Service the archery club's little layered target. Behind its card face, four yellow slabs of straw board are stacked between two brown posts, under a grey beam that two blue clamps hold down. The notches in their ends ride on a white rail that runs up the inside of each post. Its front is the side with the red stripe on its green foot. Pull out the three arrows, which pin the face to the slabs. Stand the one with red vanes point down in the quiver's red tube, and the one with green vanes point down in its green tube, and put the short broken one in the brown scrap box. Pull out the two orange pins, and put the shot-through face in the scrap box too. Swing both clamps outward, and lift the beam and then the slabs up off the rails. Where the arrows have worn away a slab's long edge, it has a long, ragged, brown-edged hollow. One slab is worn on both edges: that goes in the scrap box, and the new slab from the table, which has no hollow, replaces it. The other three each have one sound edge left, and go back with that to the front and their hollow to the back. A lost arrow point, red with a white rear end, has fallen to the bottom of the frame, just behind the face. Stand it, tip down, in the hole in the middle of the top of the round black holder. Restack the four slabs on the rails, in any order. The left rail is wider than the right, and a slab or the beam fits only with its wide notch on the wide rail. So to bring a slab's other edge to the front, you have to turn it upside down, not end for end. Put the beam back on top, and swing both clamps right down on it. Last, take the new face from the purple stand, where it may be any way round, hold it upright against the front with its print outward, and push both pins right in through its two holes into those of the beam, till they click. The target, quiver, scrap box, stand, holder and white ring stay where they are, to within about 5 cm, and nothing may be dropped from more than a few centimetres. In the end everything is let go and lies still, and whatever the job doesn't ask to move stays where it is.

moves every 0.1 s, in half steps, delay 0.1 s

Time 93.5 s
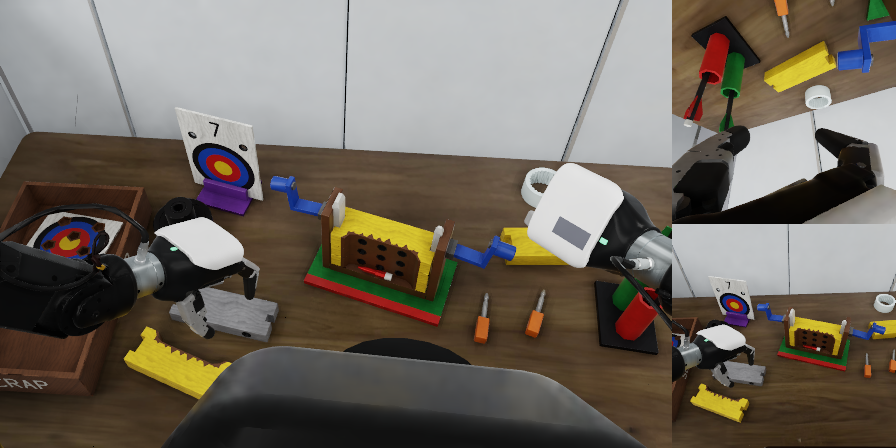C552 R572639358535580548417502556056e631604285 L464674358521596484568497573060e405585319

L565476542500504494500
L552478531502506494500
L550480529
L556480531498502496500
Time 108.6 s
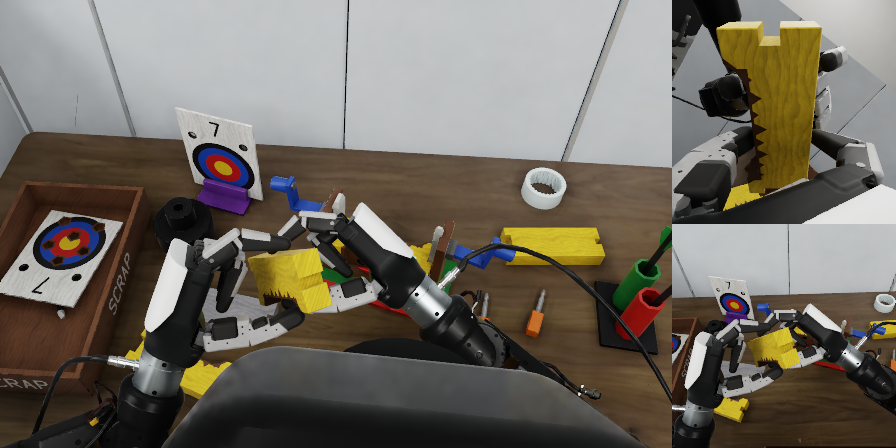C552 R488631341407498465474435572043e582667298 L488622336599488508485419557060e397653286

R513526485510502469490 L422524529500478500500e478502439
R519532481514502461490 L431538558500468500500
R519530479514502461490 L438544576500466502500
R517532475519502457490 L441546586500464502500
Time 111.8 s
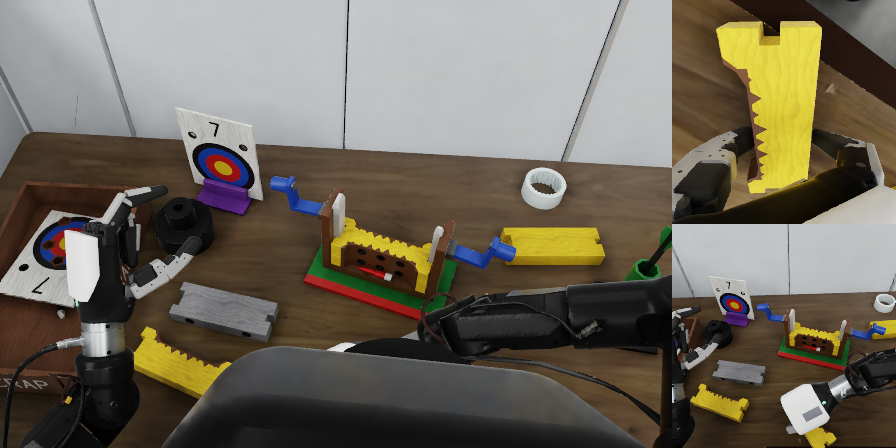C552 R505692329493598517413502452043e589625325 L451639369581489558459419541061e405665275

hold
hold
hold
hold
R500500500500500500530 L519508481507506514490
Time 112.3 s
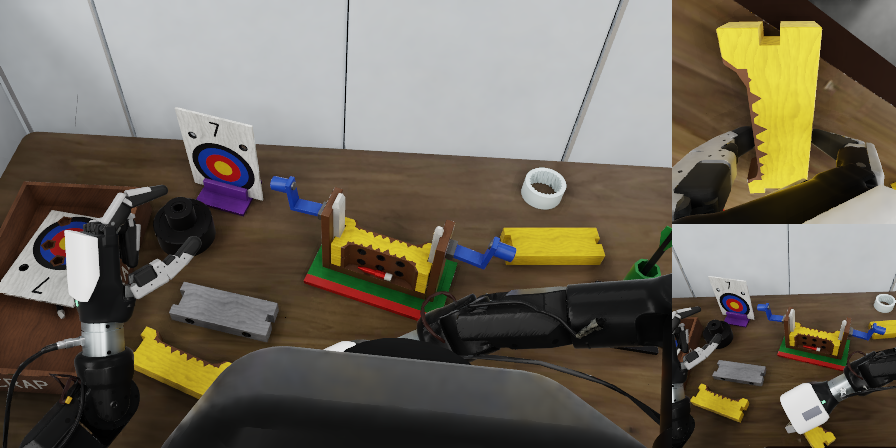C552 R504692330492598517412502452043e589624325 L451639369581489558459419541061e405665275

R500500500500500500530 L540518462514510527490
R500500500500500500517 L547526453516510533500
R500502500500500500505e487468515 L545530455516510535500
R502466500e489434519 L552534459518508539500
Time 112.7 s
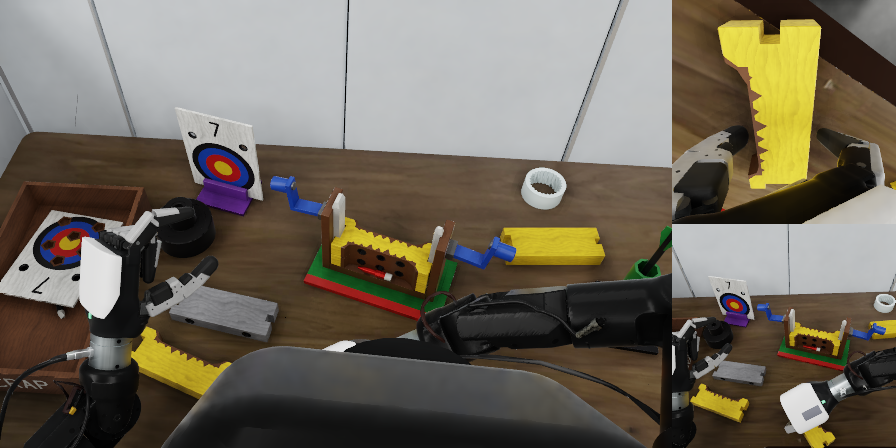C552 R504692330492598518412502452059e588624325 L458641363585496553474410536057e404665274

R508430502 L560538462519506543500
R537416514502512502500 L572544472519502549500
R570424528500526504500 L583548477519498553500
R598442532498536502500e588426457 L596552492517494555500
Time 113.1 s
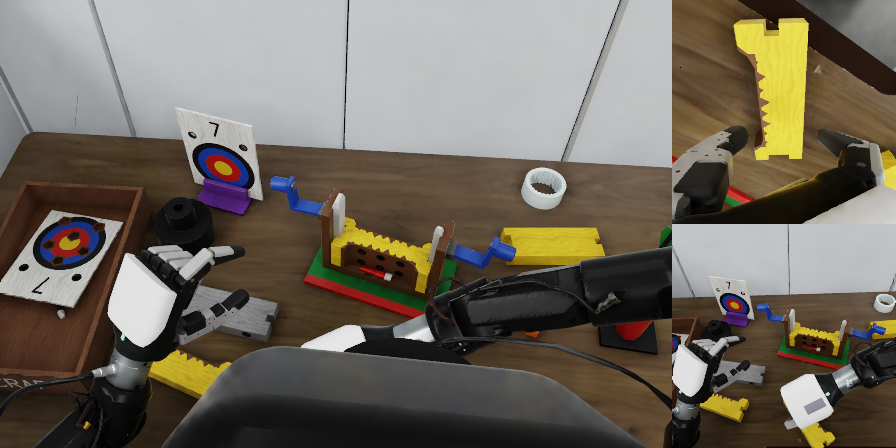C552 R507680330491598516411499455059e591611326 L472651355583521551510403522057e404665274

R608454531500536498500e585428449 L601548506515490553500
R610458527500536496500 L606542524507486550500
R612460523498536498500 L606536536501482544500
R613462521500538498500 L605526550490478537500
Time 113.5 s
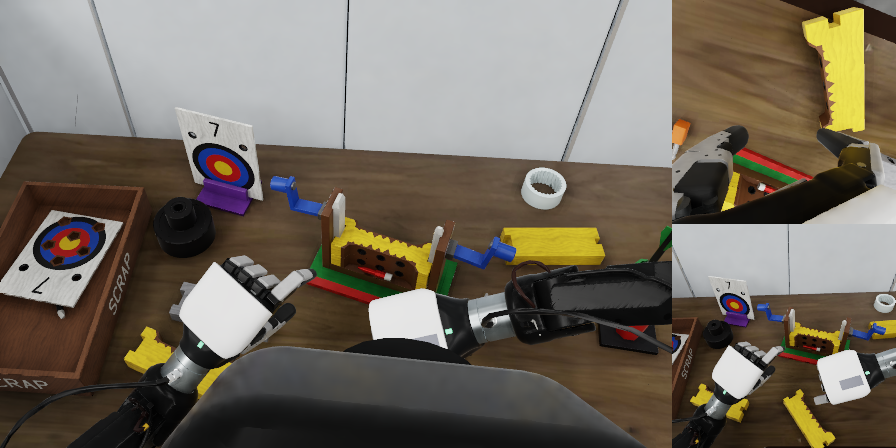C552 R525671334494598516403498477059e607600316 L489662358564547560546413519057e410667279

R613462519500540496500 L606520558480476533500
R613460515502542496500 L602508568468478528500e620526569
R613460515502542496500 L601500574459478525500e639516578
R613460511502542498500 L585488573453480515500
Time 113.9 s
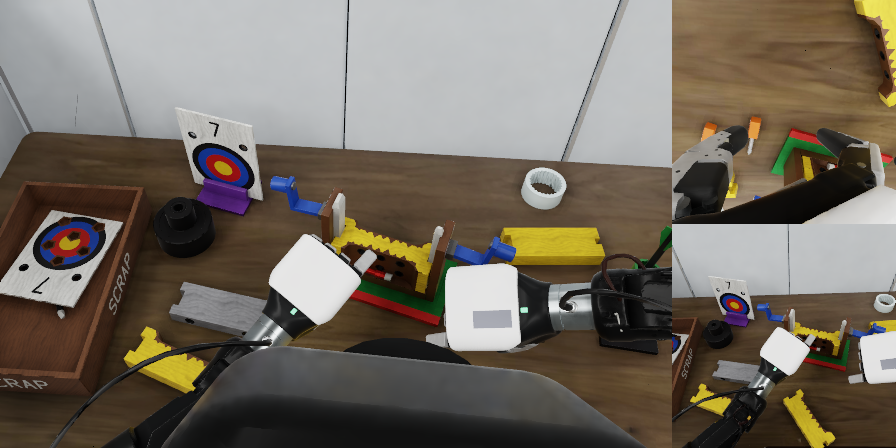C552 R545663337500599517400499502059e621592301 L507670369538573557562434543057e427671292

R613460509504542498500 L572480570449482511500
R611460505504542498500 L556476557450486507500
R610462503504542496500 L541474550454488505500e602460566
R570476502502528498500 L528478536458488501500e593468544
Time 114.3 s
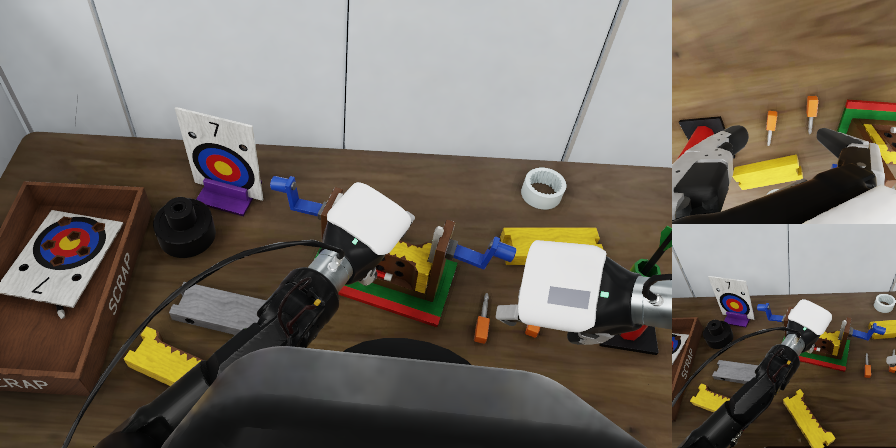C552 R565655339505598518404500528059e629587284 L517671381524592531560461570057e447666308

R530490500502512500500 L526484526460488496500
R506500500 L521488519462488496500
L515490517462486496500
L511488511478492497500e541476518
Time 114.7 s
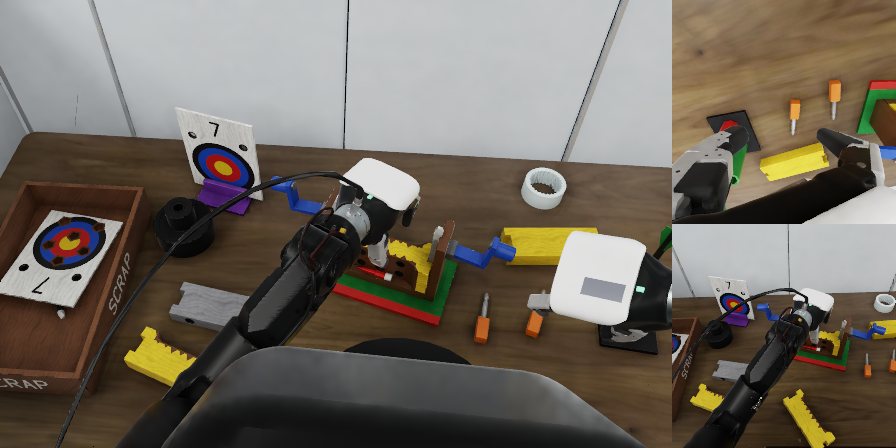C552 R571653339508598518406501535059e632585277 L520671385522597506553483583057e459661315

L508490507494498498500e526492504
L508494502
hold
hold
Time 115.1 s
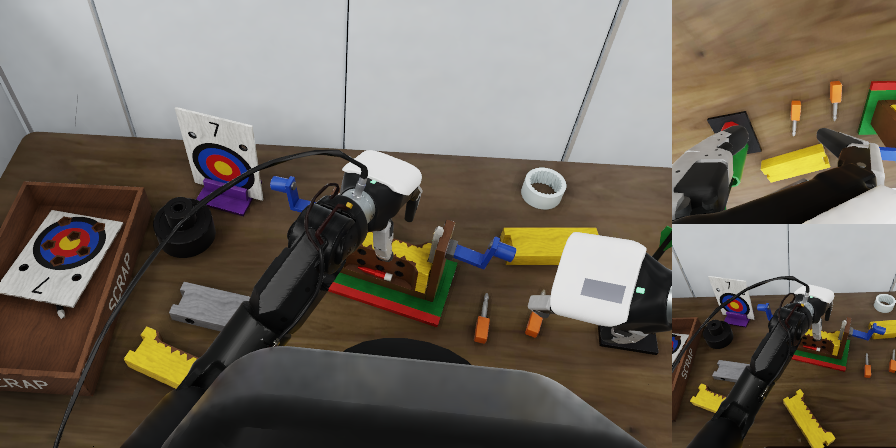C552 R571653338508598518407501536059e632585277 L521669386524597500551488585057e464658316

hold
L500516500
L500530498
L498538496
L498536496
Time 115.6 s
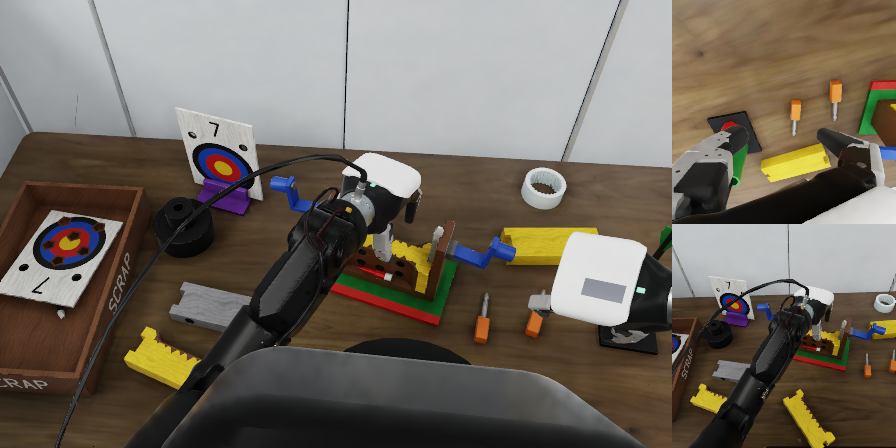C552 R572653338507598518407501536059e632585277 L521672386524597501551487585057e464659316

L498524498
L498520498
L500516500e509510487
L500518500e511510487
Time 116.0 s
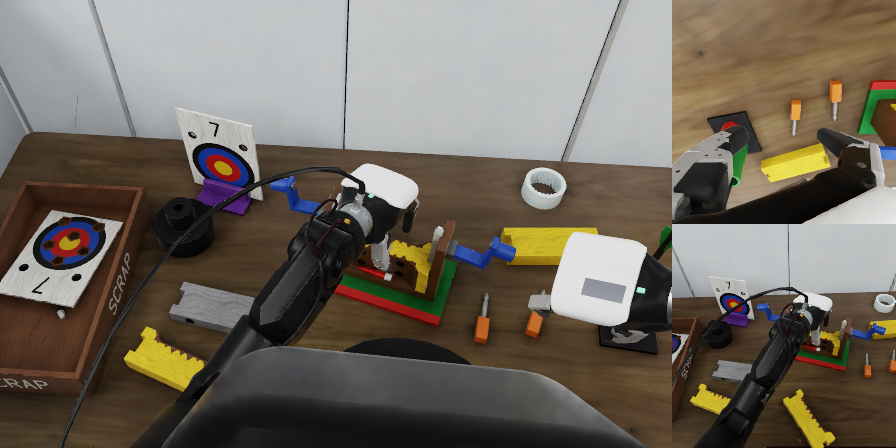C552 R572653338507598518407501536059e632585277 L521676386523597500551487585057e464661314

L504518498
L500518500
L498514500
L498508500
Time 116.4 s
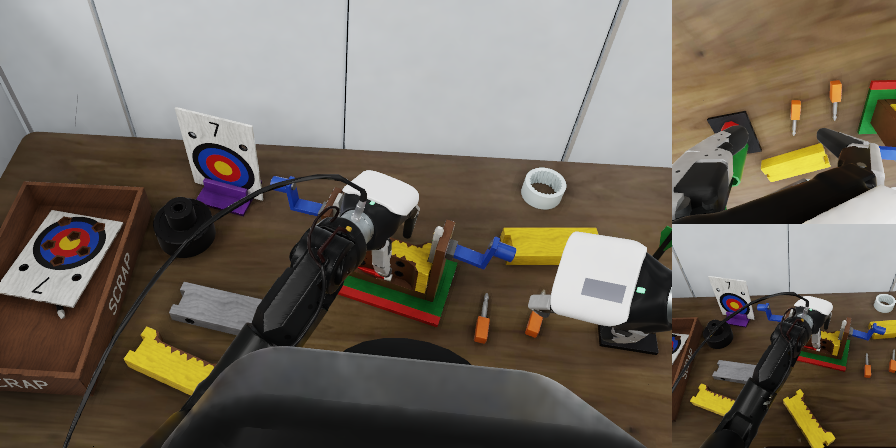C552 R572653338507598518407501536059e632585277 L522679386524597500552487585057e465663312

hold
hold
hold
L500500500500500500460
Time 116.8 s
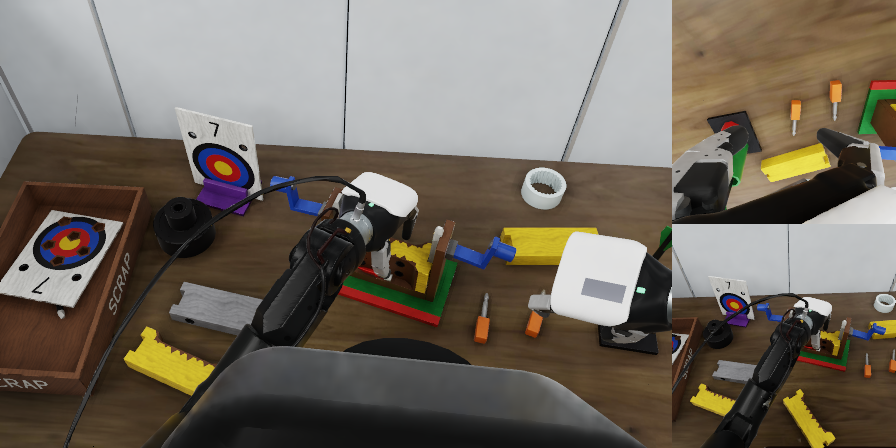C552 R572653338507598518407501536059e632585277 L521680386524597500551488585057e465663312

L500500500500500500460
L500500500500500500484
L500500500500500500484
L500500500500500500484
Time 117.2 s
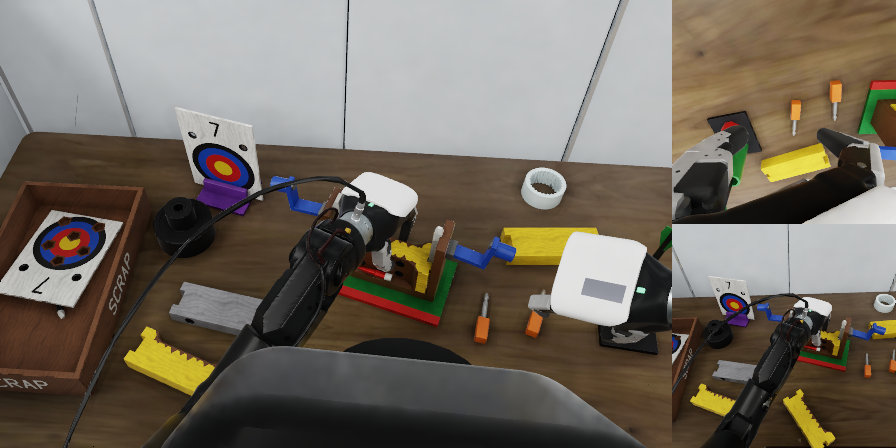C552 R572653338507598518407501536059e632585277 L521680386524597500551487585033e465663312

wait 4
L500474500
L500450500
L502432498
L504422500
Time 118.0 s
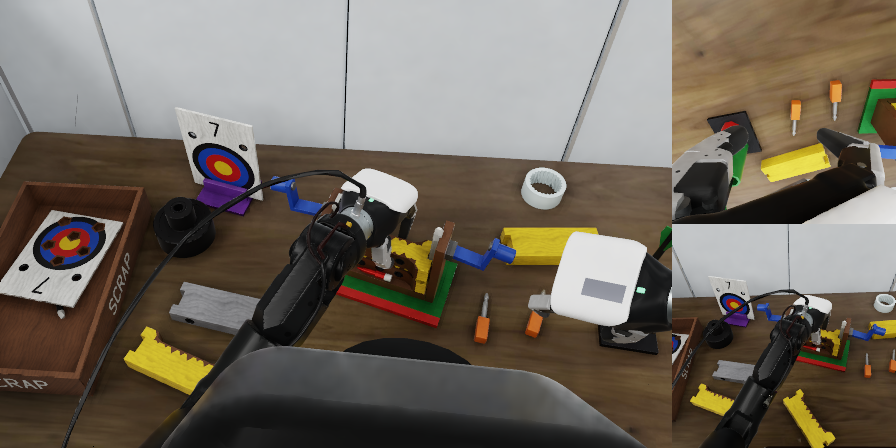C552 R572653338507598518407501536060e632585277 L521678385523597499551489585033e465662312

L506420500
L504422502
L504420502
L504420502
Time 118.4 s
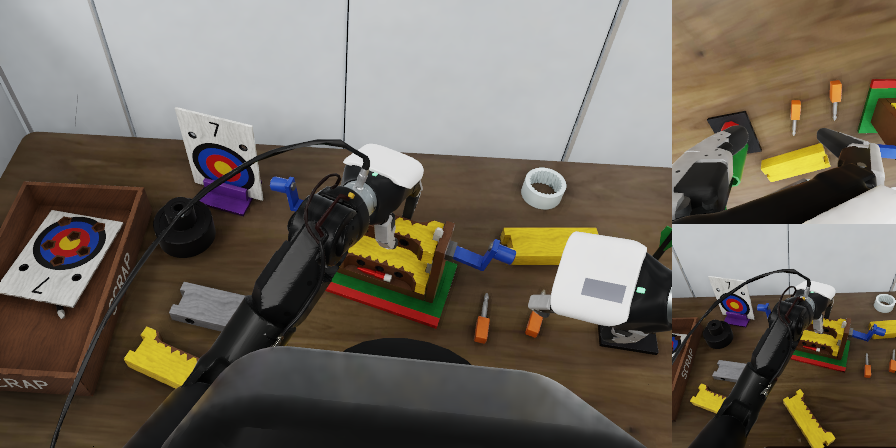C552 R572653338507598518407501536060e632585277 L521664385522597499551490585033e466656318

L494424504506502494490
L485428509507504492490
L455448513508502494490
L431468516508502496490
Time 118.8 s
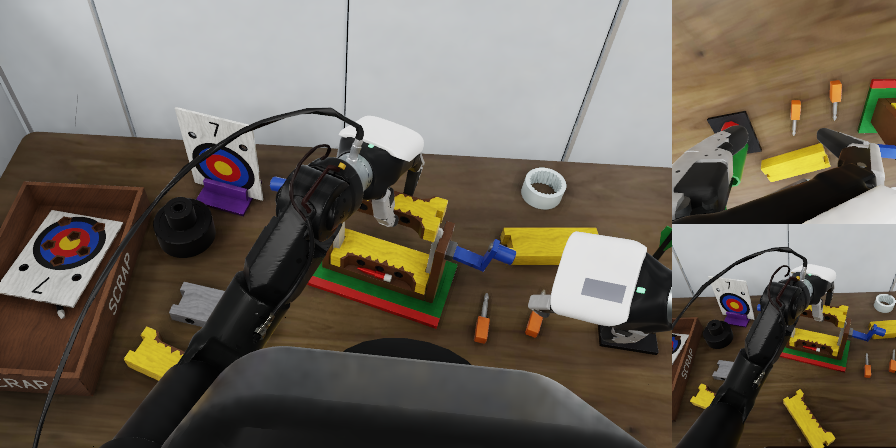C552 R572653338507598518407501536060e632585277 L520652386526597500553486584033e464652322

L425480519508500496490
L421494517506496498490
L419498511
L416500509
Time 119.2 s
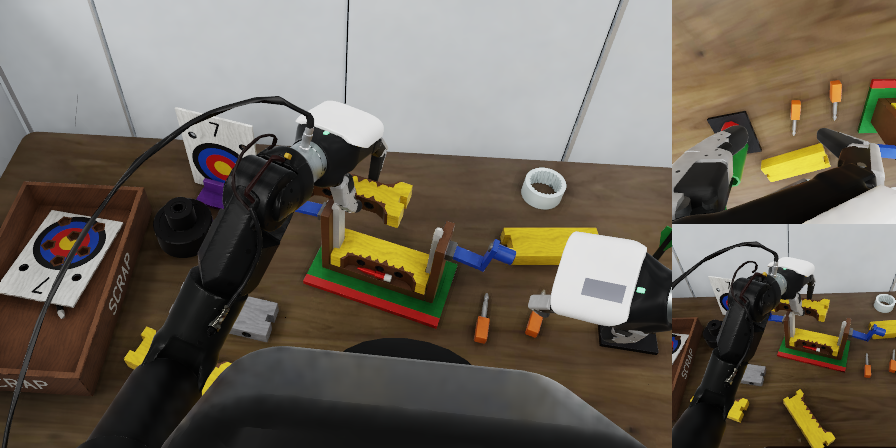C552 R572653338507598518407501536060e632585277 L509649388527596504553482583033e456652323

L442500508
L442502508502496500490e440496496
L434504502e429494492
L418506503500496502490
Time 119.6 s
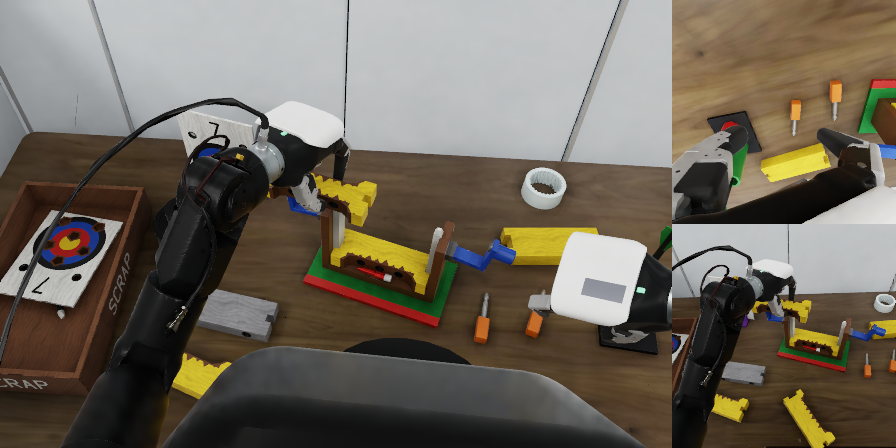C552 R572653338507598518407501536060e632585277 L496650389528596504552481583033e445653321

L436504506500494502490
L442506504500494502490
L438506498e435490486
L426508497498496502490e423486483
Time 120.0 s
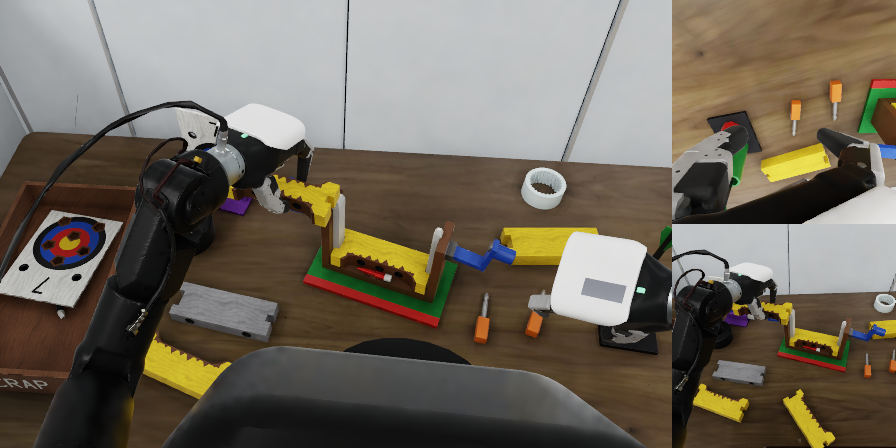C552 R572653338507598518407501536060e632585277 L484652390526596505550482585033e435652319

L436508504500492504490
L440508502498494502490
L438510496498496500490
L426512495498496502490e432486474
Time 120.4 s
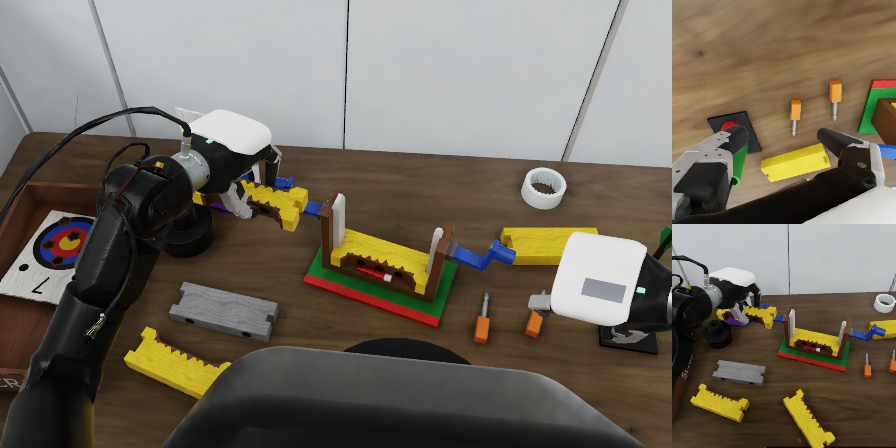C552 R572653338507598518407501536060e632585277 L473654389525597504548484586033e425651316

L440506500500494502490e441482480
L438508498498494502490
L434510494498494500490
L423514493496494502490
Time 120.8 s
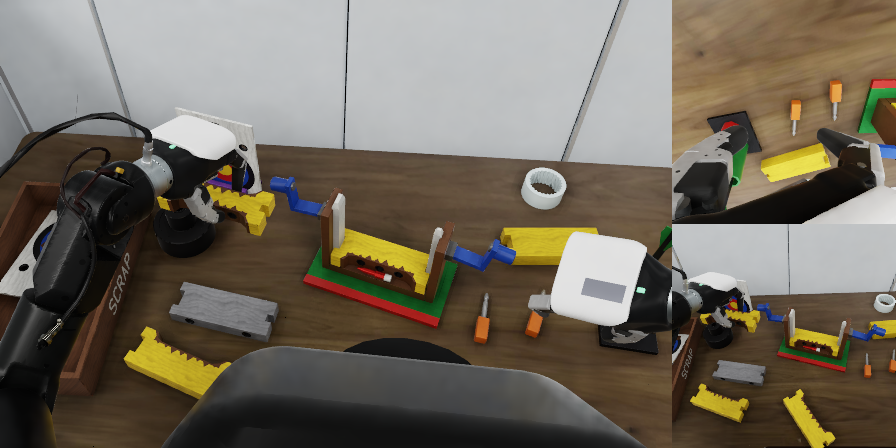C552 R572653338507598518407501536060e632585277 L461656389524597504546485587033e415649312

L440508496498494502490e455484477
L441506494498494500490e452480475
L435506492498494502490
L421512489496492502490
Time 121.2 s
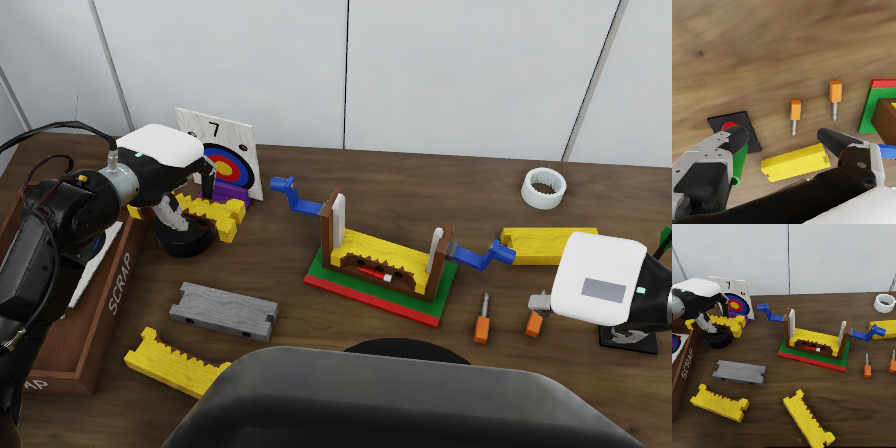C552 R572653338507598518407501536060e632585277 L450658387523597503544487589033e408647307

L443508493498494500490
L443506491498494500490
L437508488498494500490e460482470
L423508487498492500490e454478465
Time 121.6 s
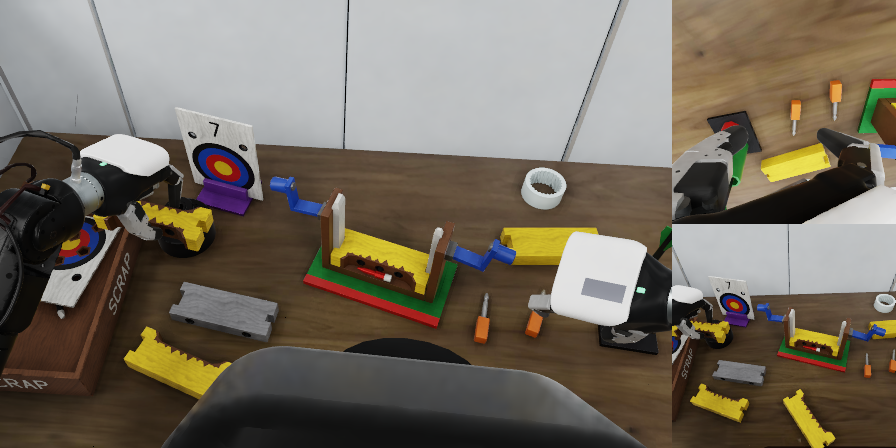C552 R572653338507598518407501536060e632585277 L440660386522598501541490591033e403646303

L439506490496492502490
L441508488496494502490
L439508484496494500490
L427510482496492500490
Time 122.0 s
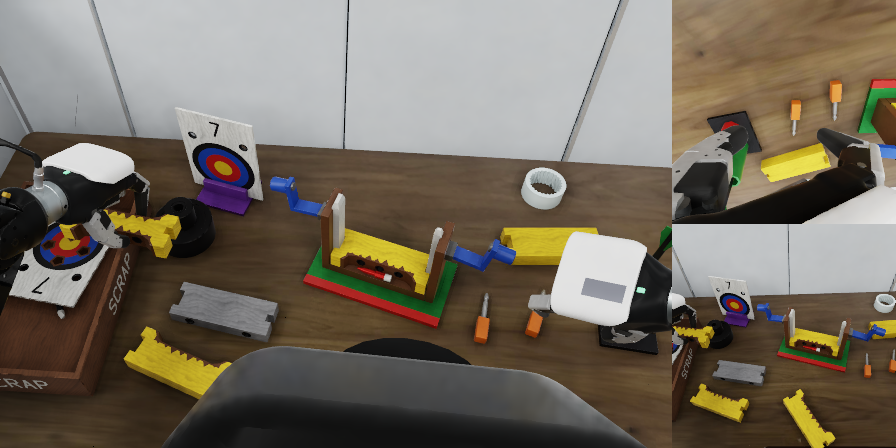C552 R572653338507598518407501536060e632585277 L428662383521598500537492592033e396643297

L441506488498492500490
L445508485498494500490
L441510482496494498490
L427512478496492498490
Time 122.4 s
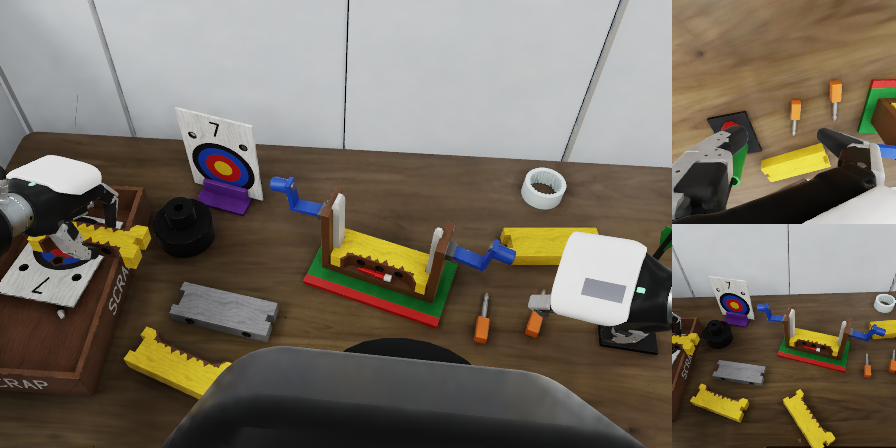C552 R572653338507598518407501536060e632585277 L417665380520598499534494594033e392641292

L445510485496492500490
L451518483496494498490e476482473
L451530479496496498490e476482471
L440538476494496498490
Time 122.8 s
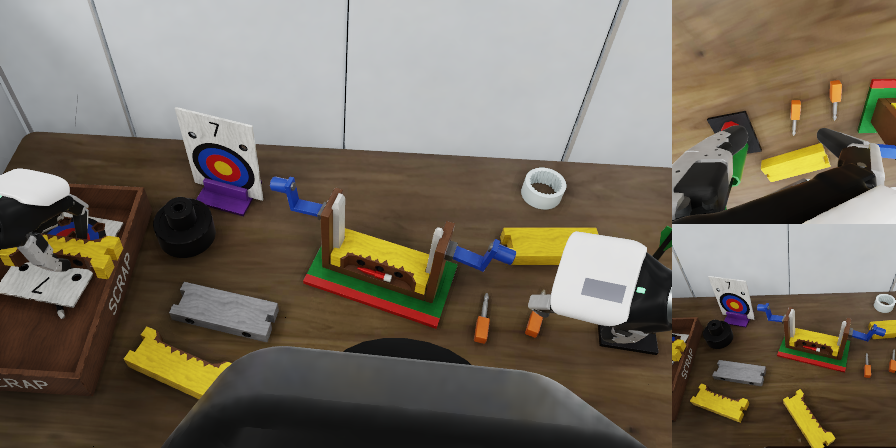C552 R572653338507598518407501536060e632585277 L407668377522598497530496595033e389640288

L459550482494496498490
L484550493
L500544498
L504538500e498498496
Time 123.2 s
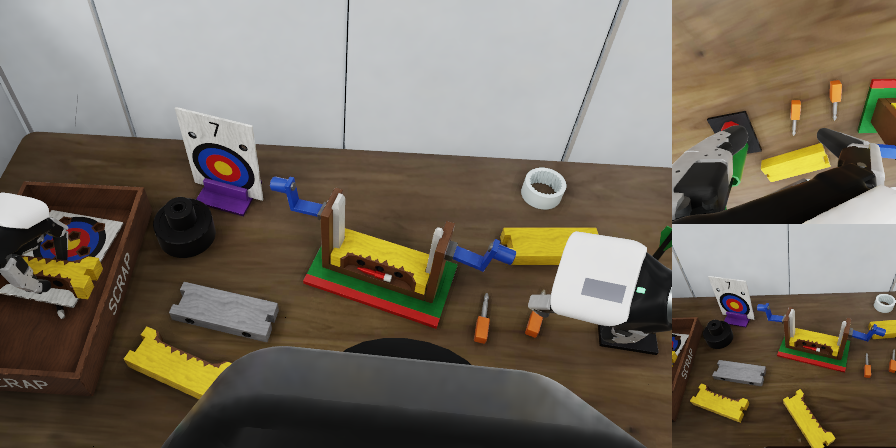C552 R572653338507598518407501536060e632585277 L399677374521598495528498596033e387639284

L504524500e492488496
L500520498
L496514500
L498512502
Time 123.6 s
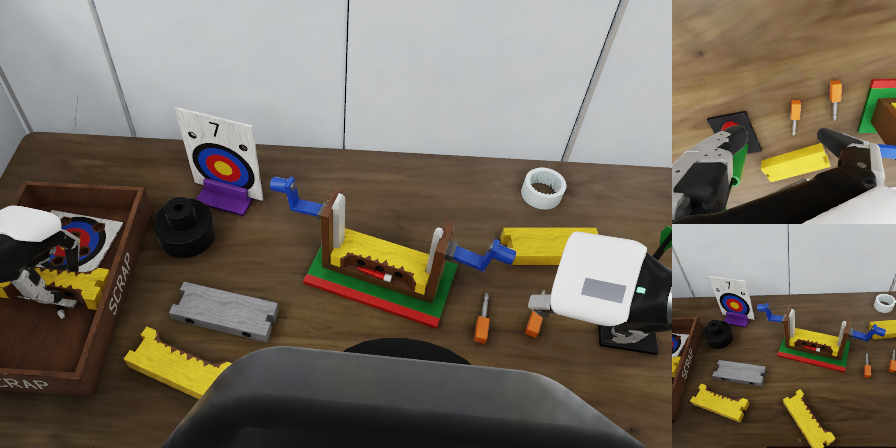C552 R572653338507598518407501536060e632585277 L401682374522597495529499596033e387640284

L500512502
L500514502e494488498
L502514500e492486500
L500514498
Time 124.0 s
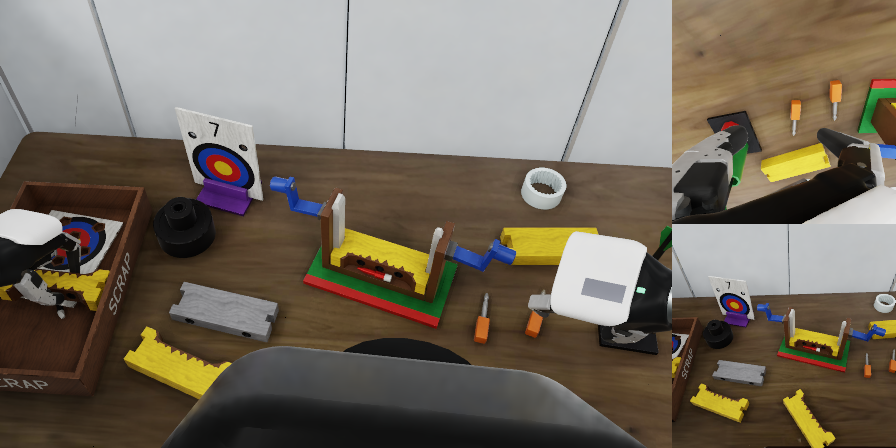C552 R572653338507598518407501536060e632585277 L401685374522597495529498596033e387640284

hold
L498498502
hold
hold
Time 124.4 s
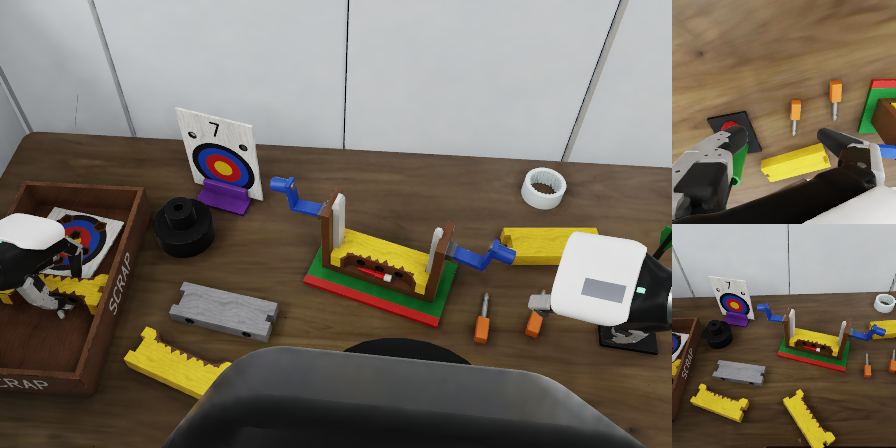C552 R572653338507598518407501536060e632585277 L400687374522597495529498596033e387639284

hold
L500496502
L498496502
hold
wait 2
